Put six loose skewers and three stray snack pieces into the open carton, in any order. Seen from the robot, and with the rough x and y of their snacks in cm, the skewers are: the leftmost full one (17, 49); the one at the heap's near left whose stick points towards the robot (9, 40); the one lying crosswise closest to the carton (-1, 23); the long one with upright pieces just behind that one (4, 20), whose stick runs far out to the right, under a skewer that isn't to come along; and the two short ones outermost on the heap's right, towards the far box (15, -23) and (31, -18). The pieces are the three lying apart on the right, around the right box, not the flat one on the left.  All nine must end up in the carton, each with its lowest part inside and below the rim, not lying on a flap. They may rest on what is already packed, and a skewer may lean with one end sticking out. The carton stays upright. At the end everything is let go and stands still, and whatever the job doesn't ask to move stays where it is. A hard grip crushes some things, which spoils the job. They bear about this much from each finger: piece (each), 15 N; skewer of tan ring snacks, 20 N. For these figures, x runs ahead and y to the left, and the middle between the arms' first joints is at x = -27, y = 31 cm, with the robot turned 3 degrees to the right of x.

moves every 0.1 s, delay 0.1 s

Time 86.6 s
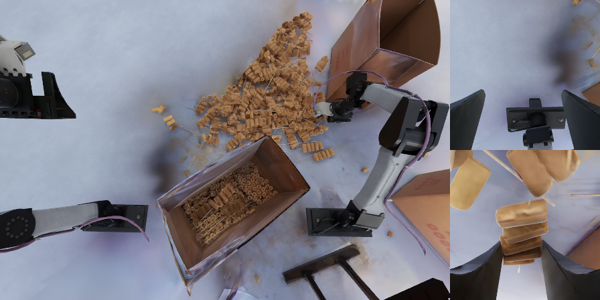C573 R627700351501600506494494600041 L383609309502589545600500496087

R464453490504499502500
R482474493503501501500
R496490493501503501500
R501494492500503500500
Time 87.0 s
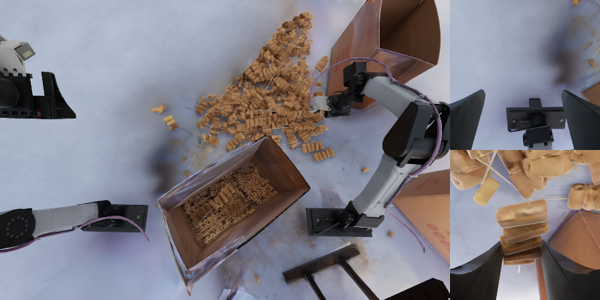C573 R615687351498599510490490599041 L383609309502589545600500496087

R501493493
R501493493
R502491496
R502490500
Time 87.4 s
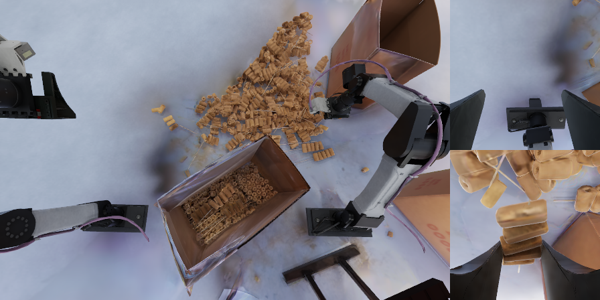C573 R615688349498600509491491599041 L383609309502589545600500496087

R502492500
R502497499
R501501499
R501502499
